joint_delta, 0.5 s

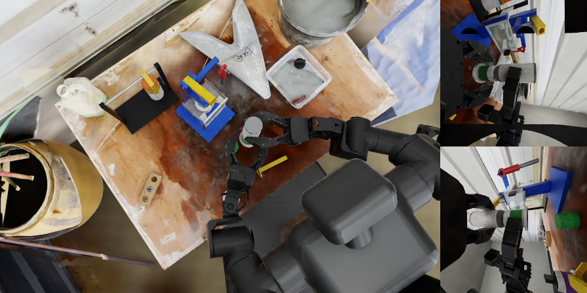R joints 24 -40 22 -133 152 9 -11, 323 10 231, 56 80 21, -83 55 9, 50. L joints 34 23 -13 -147 4 27 -23, 316 0 138, 65 -72 -27, -74 -67 1, 74. Camera 226 175 1210, 10 -7 -99, -57 -82 0

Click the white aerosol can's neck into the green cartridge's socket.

R517457438494375460497458 L645537626460524388471476
